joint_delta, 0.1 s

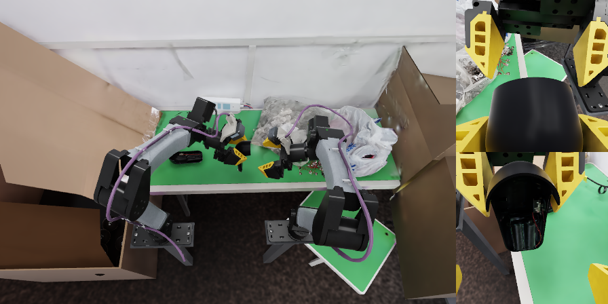R joints -9 67 47 -66 -63 -78, 201 -115 199, 18 87 -46, 96 -26 -10, 93. L joints -27 84 57 -30 63 45, 216 -49 211, -19 -90 -38, -98 15 14, 57. Camera -194 20 899, 51 -2 -86, -3 -100 1

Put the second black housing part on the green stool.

R505504496485467484500 L495505502539563482489
